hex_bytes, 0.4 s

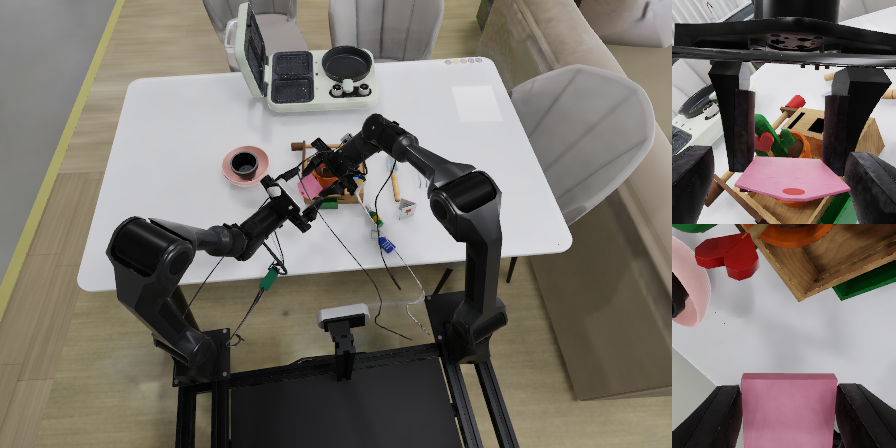R -54 754 550, -66 75 -4, 62 51 -60, 48. L -75 738 524, 59 19 78, 62 51 -60, 72. Camera 885, -1 87 50, 100 1 0

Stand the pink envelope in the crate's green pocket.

8008008008008008008D87FC8007FD80A80A808883
